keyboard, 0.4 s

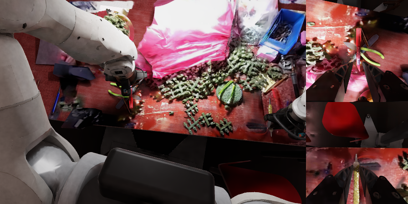R 473 767 98, -2 98 -19, -99 0 10, 14. L -93 732 261, 0 100 0, -100 0 -8, 26. Camera 810, 0 97 25, 100 0 0

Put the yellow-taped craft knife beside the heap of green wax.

R> f21 s1 e1 x14 L> f24 w1
